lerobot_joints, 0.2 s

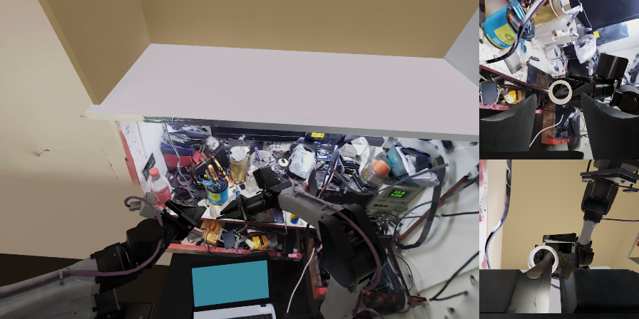R joints 28 106 69 -28 -60 105, 263 18 175, -22 87 -45, -91 -35 -22, 7. L joints -53 53 27 10 -33 -73, 247 85 212, 92 -32 -23, 5 -48 87, 57. Camera -80 -44 823, 67 2 -74, 6 -100 3
{"right_j1.pos": 28.4, "right_j2.pos": 105.6, "right_j3.pos": 68.9, "right_j4.pos": -27.6, "right_j5.pos": -60.3, "right_j6.pos": 104.8, "right_grip.pos": 8, "left_j1.pos": -53.4, "left_j2.pos": 52.6, "left_j3.pos": 26.6, "left_j4.pos": 9.9, "left_j5.pos": -32.7, "left_j6.pos": -72.8, "left_grip.pos": 65}

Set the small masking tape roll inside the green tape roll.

{"right_j1.pos": 28.4, "right_j2.pos": 105.6, "right_j3.pos": 68.8, "right_j4.pos": -27.5, "right_j5.pos": -60.3, "right_j6.pos": 104.8, "right_grip.pos": 0, "left_j1.pos": -53.8, "left_j2.pos": 54.8, "left_j3.pos": 25.8, "left_j4.pos": 13.8, "left_j5.pos": -33.1, "left_j6.pos": -72.9, "left_grip.pos": 64}
